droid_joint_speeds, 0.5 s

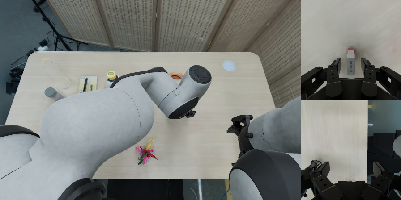R joints -1 -40 0 -154 -1 112 46, 324 -256 299, -3 -2 -100, -100 1 3, 85. L joints -20 38 -20 -103 18 135 -61, 508 -144 53, -2 3 -100, -55 -84 -1, 40. Camera 271 -16 770, 38 0 -93, 3 -100 1

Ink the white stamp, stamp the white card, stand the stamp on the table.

[0.00, 0.00, 0.00, 0.00, 0.00, 0.00, 0.00, 0.00, 0.00, 0.01, 0.00, 0.01, -0.01, -0.01, 0.01, 1.00]
